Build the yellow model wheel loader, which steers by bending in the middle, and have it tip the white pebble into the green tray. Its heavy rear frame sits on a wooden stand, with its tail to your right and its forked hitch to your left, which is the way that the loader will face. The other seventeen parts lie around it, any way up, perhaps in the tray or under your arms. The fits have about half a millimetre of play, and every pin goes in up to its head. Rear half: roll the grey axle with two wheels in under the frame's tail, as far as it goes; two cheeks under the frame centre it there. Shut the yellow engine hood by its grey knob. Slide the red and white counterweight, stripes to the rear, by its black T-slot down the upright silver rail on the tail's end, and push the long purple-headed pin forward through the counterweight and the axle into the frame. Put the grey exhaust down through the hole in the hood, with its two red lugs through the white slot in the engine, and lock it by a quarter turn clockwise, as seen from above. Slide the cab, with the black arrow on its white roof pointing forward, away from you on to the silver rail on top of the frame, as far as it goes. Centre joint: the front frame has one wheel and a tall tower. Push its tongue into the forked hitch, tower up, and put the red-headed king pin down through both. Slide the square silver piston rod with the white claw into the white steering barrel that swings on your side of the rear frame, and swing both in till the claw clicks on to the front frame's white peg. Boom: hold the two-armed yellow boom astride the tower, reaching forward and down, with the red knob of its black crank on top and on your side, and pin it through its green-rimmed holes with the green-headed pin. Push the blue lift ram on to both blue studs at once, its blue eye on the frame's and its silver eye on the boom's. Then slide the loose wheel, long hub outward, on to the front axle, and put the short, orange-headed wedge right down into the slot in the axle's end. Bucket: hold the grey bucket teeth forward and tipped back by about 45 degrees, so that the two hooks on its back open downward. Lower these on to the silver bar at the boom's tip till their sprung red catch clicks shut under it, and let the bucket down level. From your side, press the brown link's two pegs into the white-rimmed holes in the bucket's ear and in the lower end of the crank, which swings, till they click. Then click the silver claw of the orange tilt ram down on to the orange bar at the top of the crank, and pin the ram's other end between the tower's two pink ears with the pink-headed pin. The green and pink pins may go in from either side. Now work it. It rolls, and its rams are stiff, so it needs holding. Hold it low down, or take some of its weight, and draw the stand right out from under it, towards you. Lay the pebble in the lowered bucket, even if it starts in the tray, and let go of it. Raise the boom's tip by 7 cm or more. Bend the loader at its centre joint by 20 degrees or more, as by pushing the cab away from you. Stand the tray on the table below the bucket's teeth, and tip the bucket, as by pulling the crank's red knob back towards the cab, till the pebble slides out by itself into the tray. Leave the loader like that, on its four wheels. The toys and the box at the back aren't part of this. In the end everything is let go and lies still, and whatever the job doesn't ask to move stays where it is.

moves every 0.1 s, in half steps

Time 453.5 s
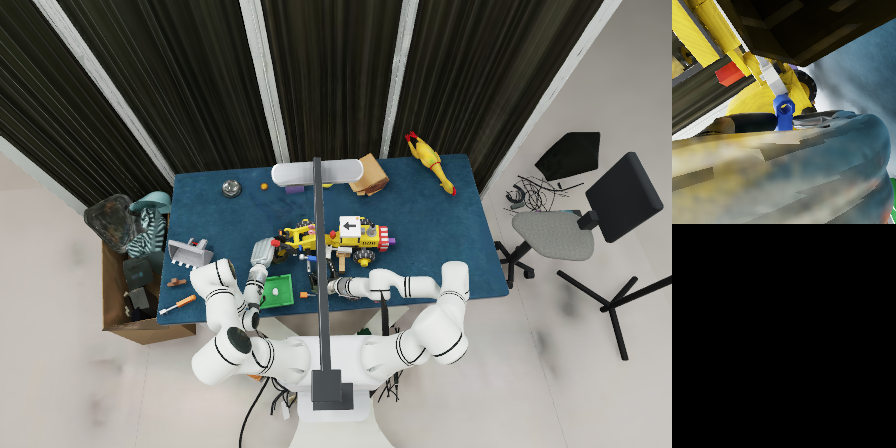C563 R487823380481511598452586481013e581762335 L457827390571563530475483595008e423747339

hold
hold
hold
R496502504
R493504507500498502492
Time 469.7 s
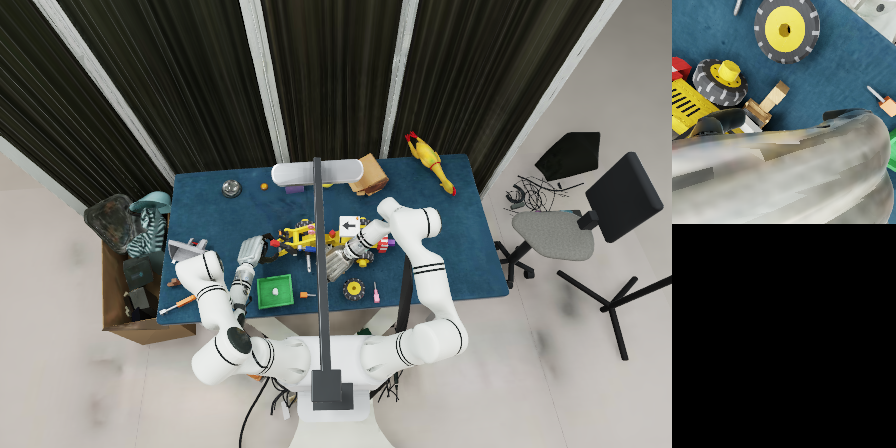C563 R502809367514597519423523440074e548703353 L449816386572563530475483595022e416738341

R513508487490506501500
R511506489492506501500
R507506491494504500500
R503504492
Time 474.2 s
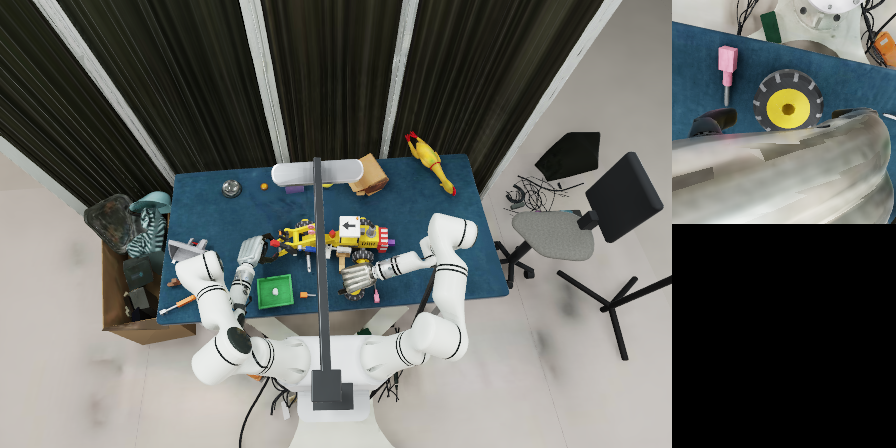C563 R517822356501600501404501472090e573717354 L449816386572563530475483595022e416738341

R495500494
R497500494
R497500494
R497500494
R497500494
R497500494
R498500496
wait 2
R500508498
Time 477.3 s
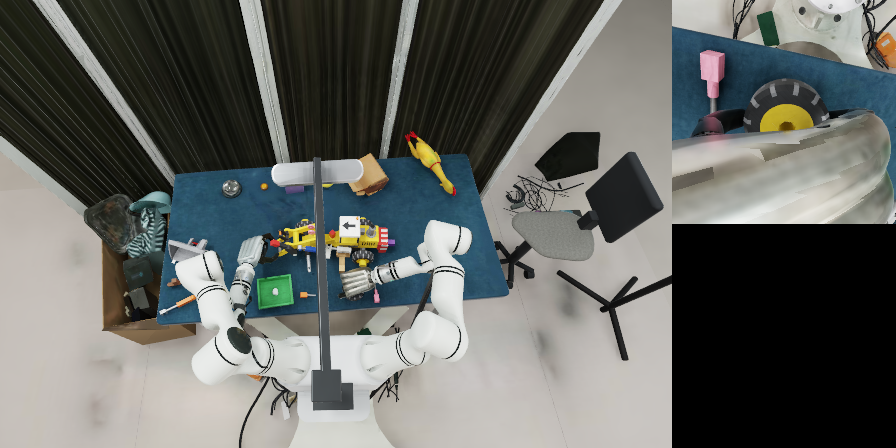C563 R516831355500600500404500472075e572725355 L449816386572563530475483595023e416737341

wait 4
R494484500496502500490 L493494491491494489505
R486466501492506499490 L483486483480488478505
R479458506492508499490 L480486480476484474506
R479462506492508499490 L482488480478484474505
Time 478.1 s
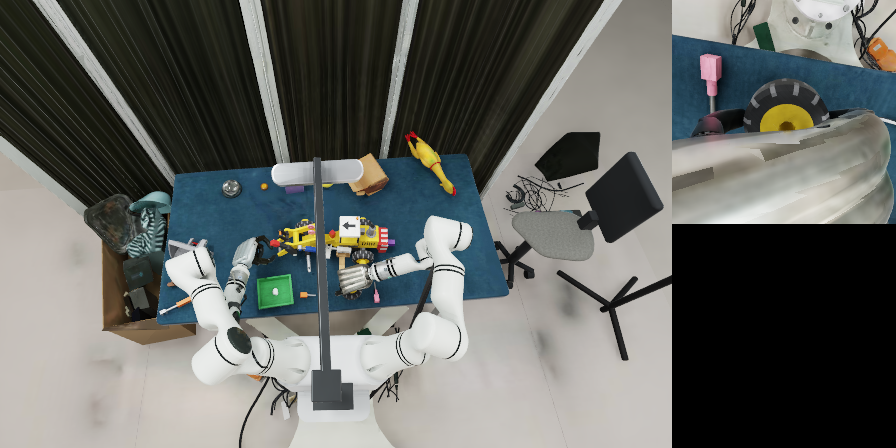C563 R513824355501600494403499476075e571720355 L446813383578555529465501594025e412731341

R478474504490510499490 L484496477478486474506
R471482506486514499490 L484502475476486474505
R469484505486514499490 L486508473476484476506
R469484505488512501490 L488510471476484476505
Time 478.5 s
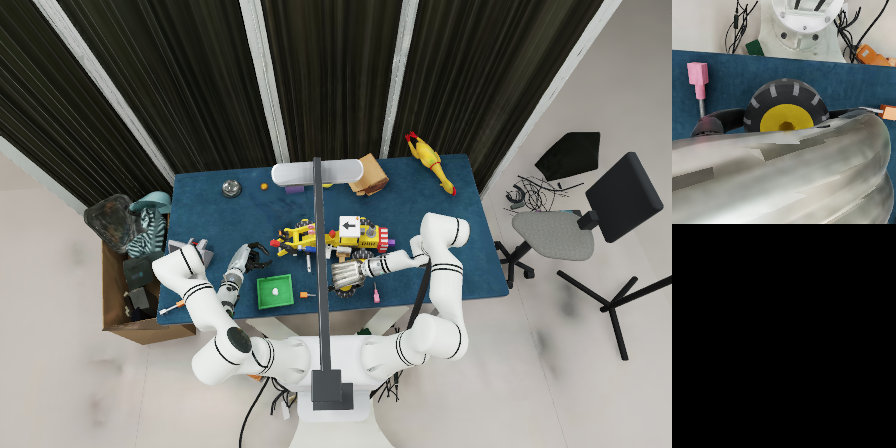C563 R508821355500599483401498485075e568717355 L443814377585544530457524587028e407725339

R470484503486512501490 L492510471476484474506
R470484503486514499490 L492510471476486474505
R468484503486514499490 L497510470476486474506
R469484505486514499490 L497510468476486476505
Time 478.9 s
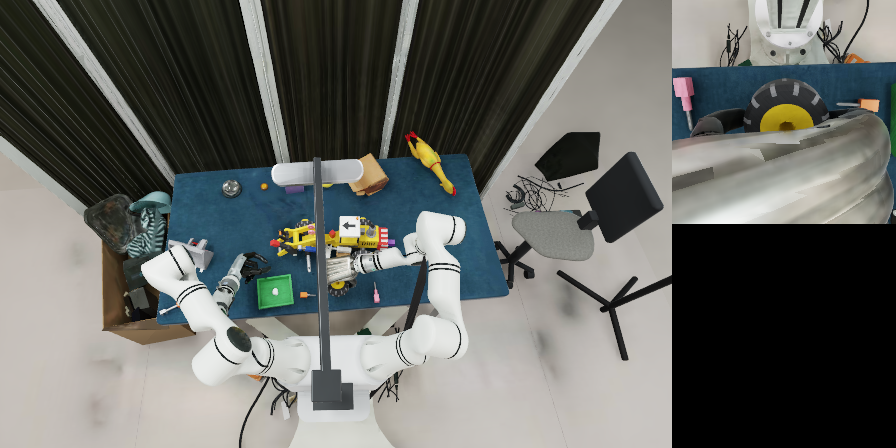C563 R501817355498596472400497495075e565715356 L442815371589531533455548576031e403721336

R469484507486512499490e496492500 L501508466476486474505
R469484505486512499490e498494500 L501508466476486474505e472484478
R471486508488512499490 L503508466476486474506e474484478
R471486506486514499490 L505504468476486474506
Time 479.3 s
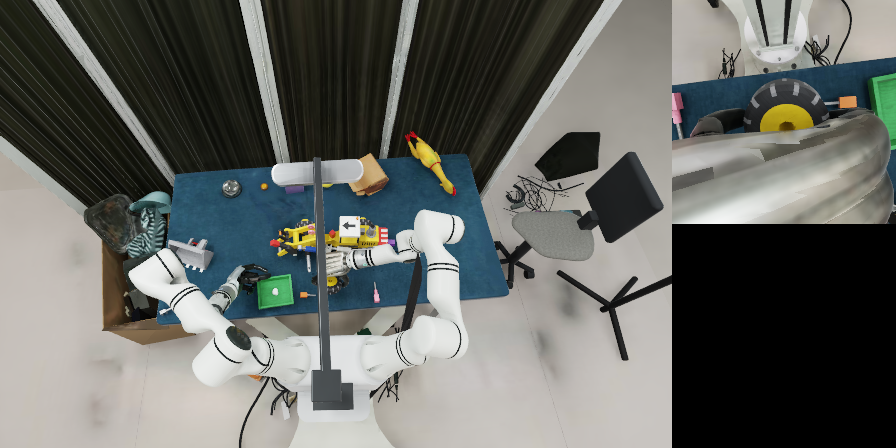C563 R495814356496592462400498505075e564713356 L443817365590519539459569560034e398717333

R467484505486514501490 L507502466476486474506
R468484503486512501490 L509502467478486474505
R468486503486512499490 L511502467478486476506
R469486505486512499490 L511500469476486476506
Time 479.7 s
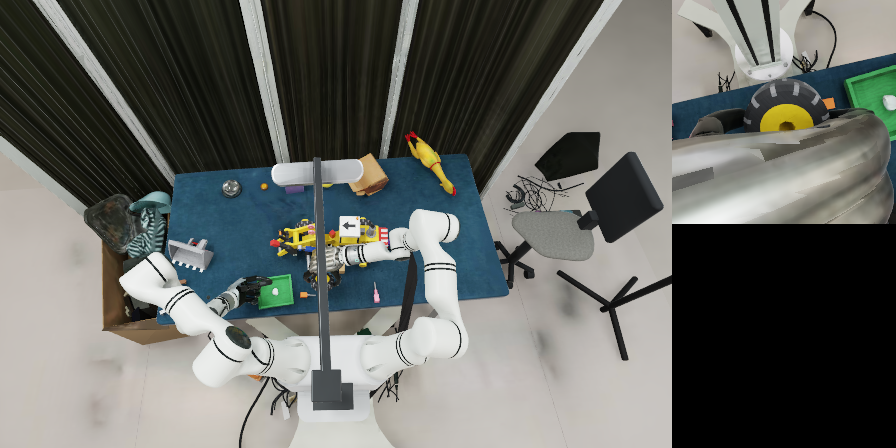C563 R489811356492587452401499515075e560712356 L444817358588509547468585543037e395715329

R469484505486514499490 L511496469476486474506
R469484505486514499490 L513496469478488474505
R468484503486512499490 L512494471478488474506
R469486505488512499490 L512492473478488474505
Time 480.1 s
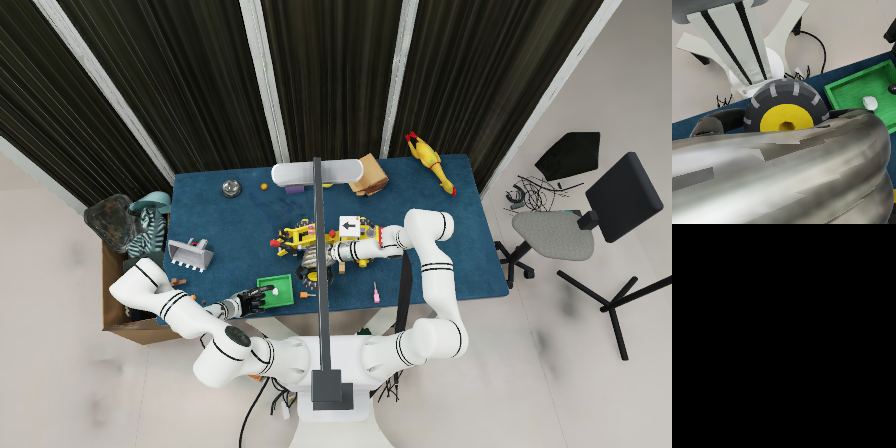C563 R482808357487582444403502525075e557710356 L447815352583500556484596524040e391713324

R467486505486514501490e494498500 L512490473478488476506
R469486505484514501490 L512490473478488476506e479494466
R469486505486512499490 L514488475478488474506e481496468
R469486505486512499490 L512486477478488474505
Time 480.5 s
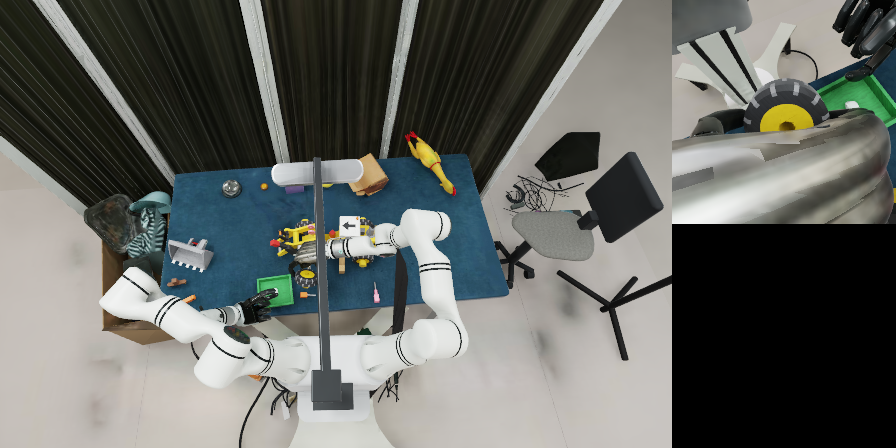C563 R476805357481575436406505534075e555709355 L450813347575495566502600505043e388712319

R467484505486514499490 L514484477480490476506
R469486507486514499490 L512484477480490476505
R467484505486512501490 L512480481480488474505
R469486505486512499490 L513480483480488474505
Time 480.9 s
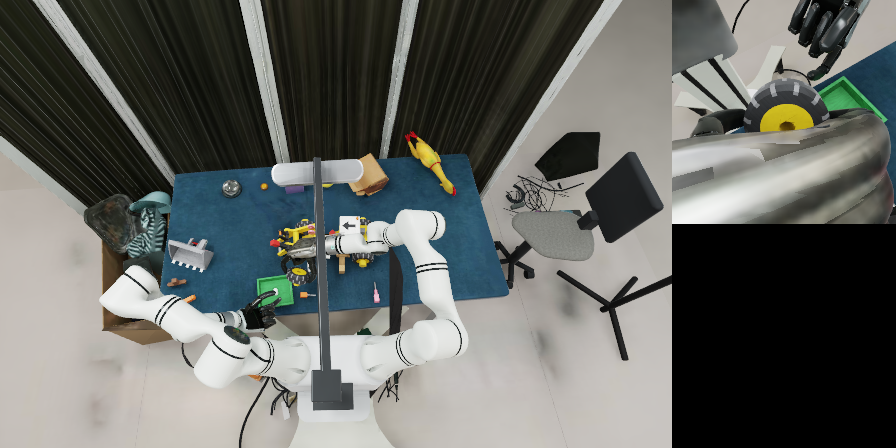C563 R470801358475567430410510542075e551708355 L452809343566494575522597489045e388712320

R469486505486512499490 L515478483480488474505
R469486507486512499490e492500499 L513478485480488474500
R469486505486514499490e494500500 L511478487478488472500
R469486505486514499490 L511476489478488472500
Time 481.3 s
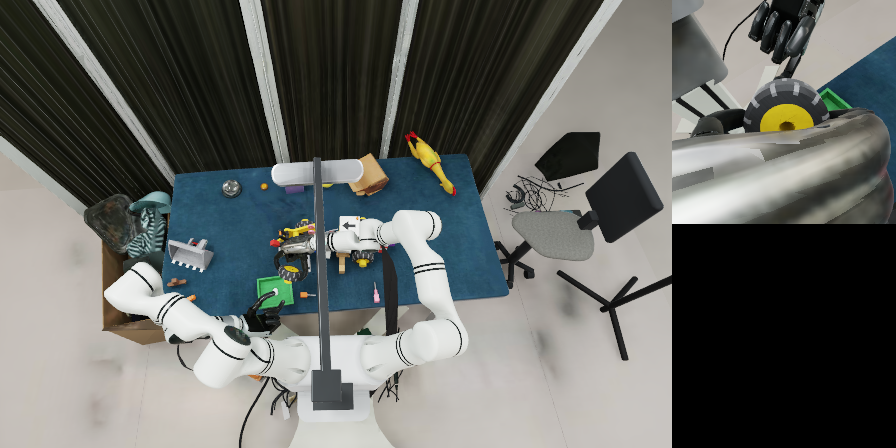C563 R463798359468560426415516550075e549708355 L454805341556495583542588477046e390713323

R469484505484514499490 L509476493480488474500
R469484507488512499490 L506476495480488474500
R480490504492508499490 L504476496478488472500
R488496501 L504476498478486472500
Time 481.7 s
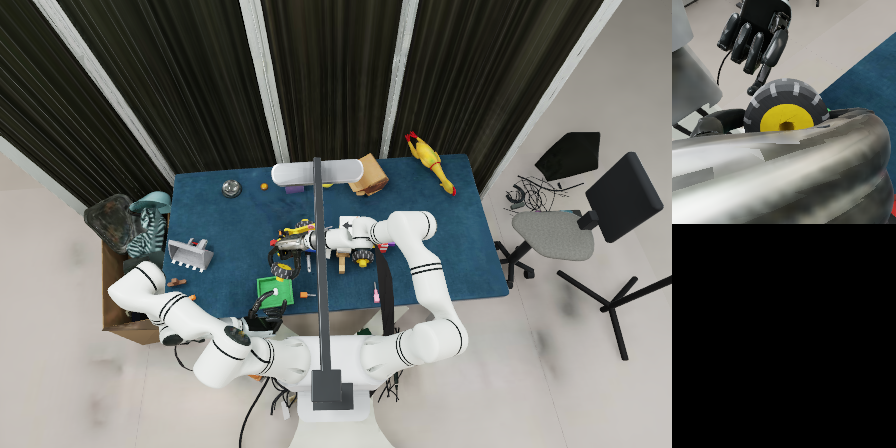C563 R458796360463553424419520554075e546707354 L454800340546500589561573469046e390716324

R496500502 L502478500480486472500
L500480502478486472500
L496482504478486472500
L496484506478486472500
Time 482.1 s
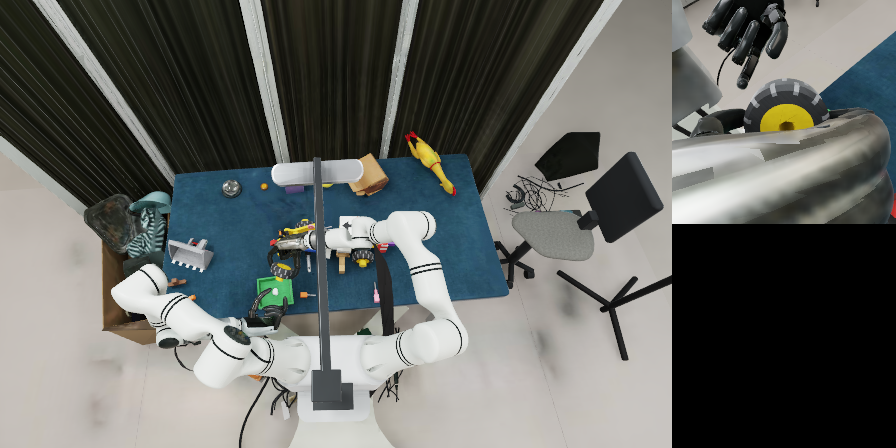C563 R458796360463553424419521554075e546707354 L454797341536507593578553466046e390720324

L492494505478486472500
L491500507478486472500
L489506509478486472500
L489508511478484472500
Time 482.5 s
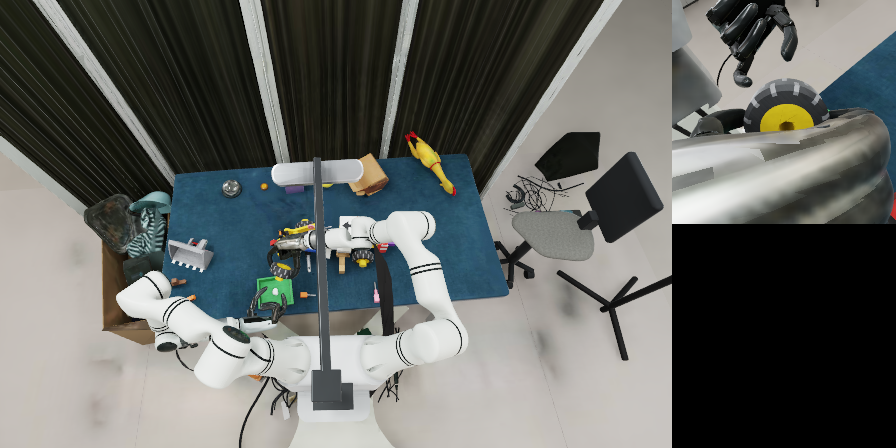C563 R458796360463553424419520554075e546707354 L451798343528518594590530468046e390726322

L493504507489492485500
L500498504
hold
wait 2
L503500506
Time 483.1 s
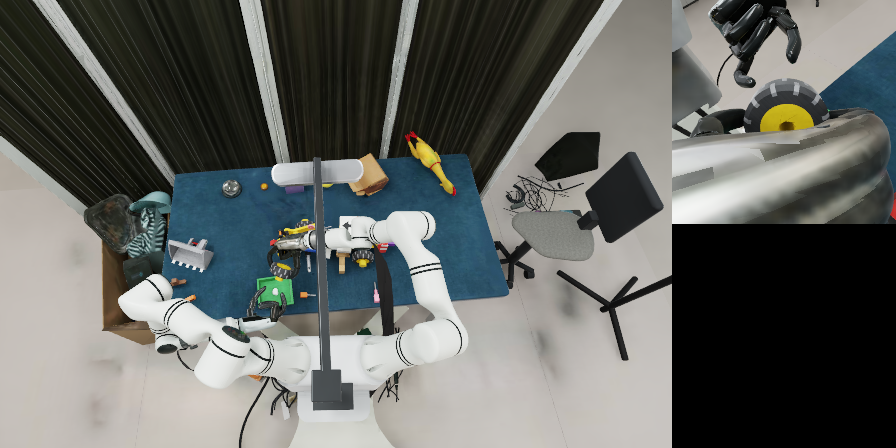C563 R458796360463553424419520554075e546707354 L451798343527519594592525469047e390729322

L505500512
L505502514500498500500
L505504514
L507504513498498500500
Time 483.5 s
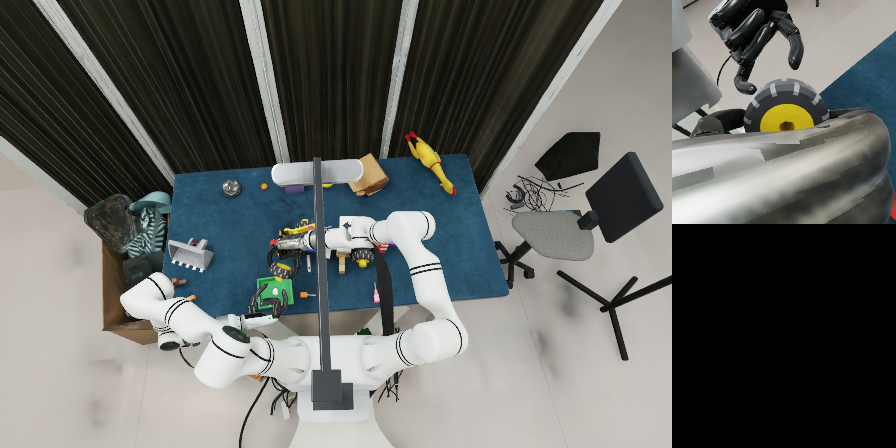C563 R458796360463553424419520554075e546707354 L452798346526519595592525470047e391729323

L507504515
L507504513
L507504513498500498500
L503504508
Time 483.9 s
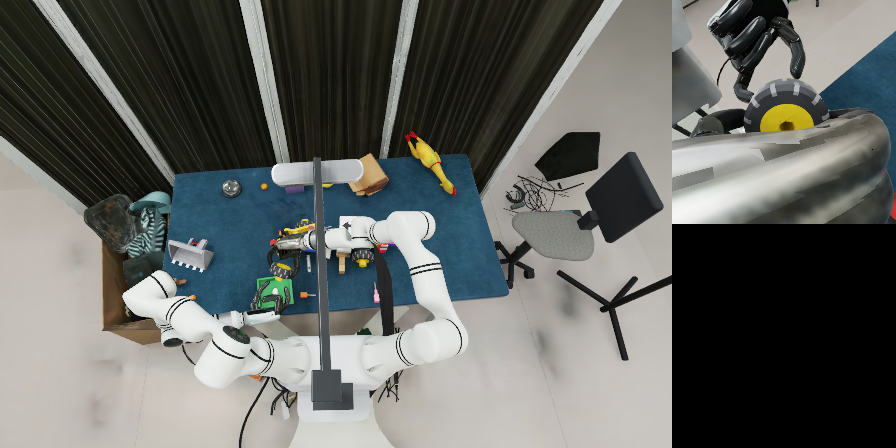C563 R458796360463553424419520554075e546707354 L453799348526520594592524470047e392729324

L503502510500500500495
L503502514500498500495
L505504516
L505506514
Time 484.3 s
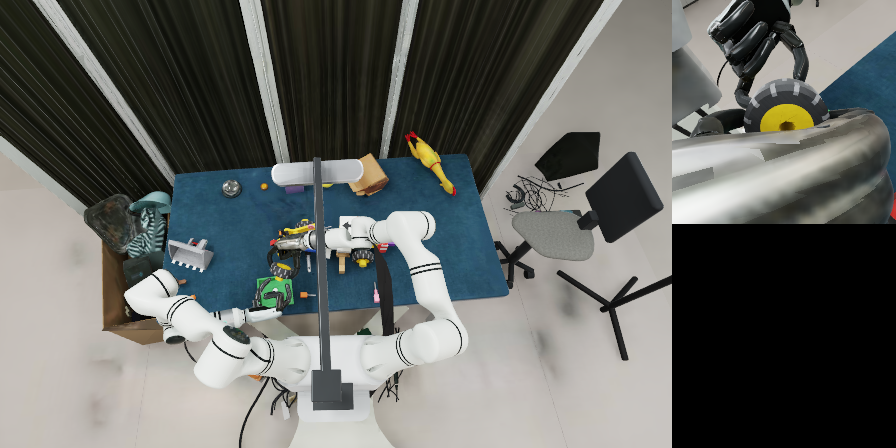C563 R458796360463553424419520554075e546707354 L454799351525520595593523470047e393730325

L503506514
L503504514
L503504512
L503504512
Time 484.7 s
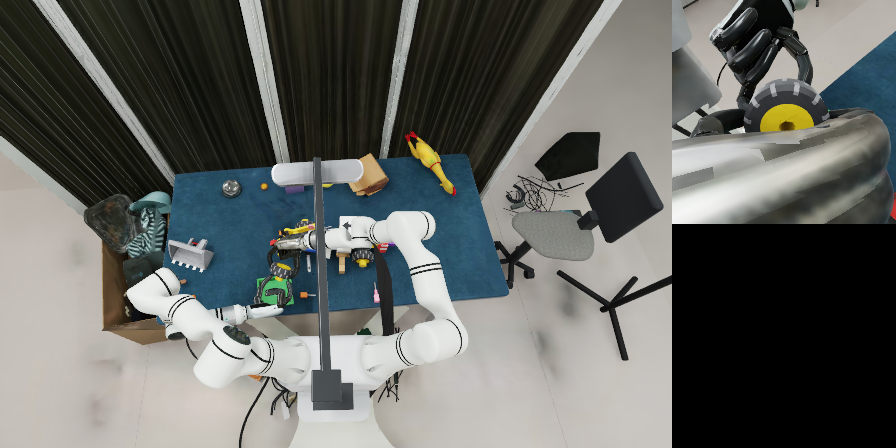C563 R458796360463553424419520554075e546707354 L454800354525520595593523470047e394730326

L503504512
L505504514
L503504512
L501504506
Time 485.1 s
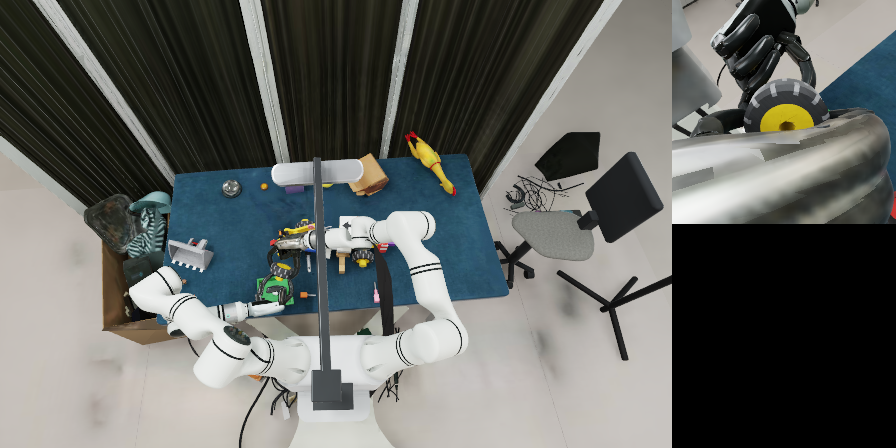C563 R458796361463554424419521554075e546707354 L455800356525520595593524470047e394730327

L500502504
hold
hold
L500500502500500500460
